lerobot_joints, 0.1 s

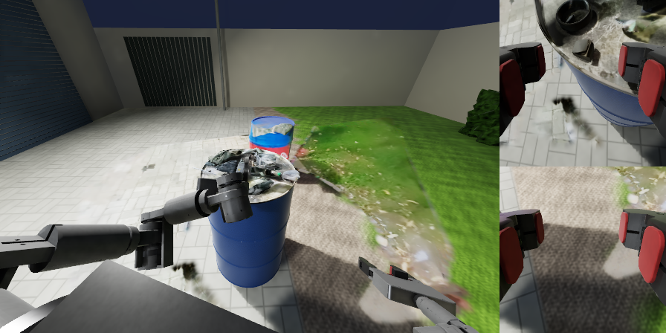R joints 103 -90 72 82 -14 -50 -156, 705 -416 657, 74 -2 -67, -1 -100 2, 106. L joints -132 -98 156 -96 14 127 -71, 683 359 910, 58 43 -70, 38 -89 -24, 106. Torso joints 518. Base. Head 18 33. Camera 127 16 1470, 80 26 -54, 31 -95 0
{"right_j1.pos": 103.1, "right_j2.pos": -89.6, "right_j3.pos": 71.7, "right_j4.pos": 82.3, "right_j5.pos": -14.3, "right_j6.pos": -49.6, "right_j7.pos": -156.3, "right_grip.pos": 100, "left_j1.pos": -132.2, "left_j2.pos": -97.6, "left_j3.pos": 155.5, "left_j4.pos": -96.1, "left_j5.pos": 13.7, "left_j6.pos": 127.0, "left_j7.pos": -70.8, "left_grip.pos": 100, "t1.pos": 517.6, "forward.pos": 0.0, "left.pos": 0.0, "turn_left.pos": 0.0, "pan.pos": 18.0, "tilt.pos": 32.9}

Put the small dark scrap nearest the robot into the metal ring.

{"right_j1.pos": 103.1, "right_j2.pos": -89.6, "right_j3.pos": 71.7, "right_j4.pos": 82.3, "right_j5.pos": -14.3, "right_j6.pos": -49.6, "right_j7.pos": -156.3, "right_grip.pos": 100, "left_j1.pos": -130.2, "left_j2.pos": -96.4, "left_j3.pos": 153.5, "left_j4.pos": -99.1, "left_j5.pos": 16.3, "left_j6.pos": 125.0, "left_j7.pos": -65.5, "left_grip.pos": 100, "t1.pos": 517.6, "forward.pos": 0.0, "left.pos": 0.0, "turn_left.pos": 0.0, "pan.pos": 17.9, "tilt.pos": 32.9}
